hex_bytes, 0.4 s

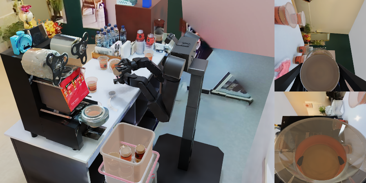R -135 904 1598, -85 1 -53, 1 100 0, 63. L -138 903 1563, -70 0 71, -1 -100 0, 62. Camera 1118, 0 56 83, 100 0 0

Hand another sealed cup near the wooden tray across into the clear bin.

7FF8067F9800800800C8E8108007F7800812800CB4
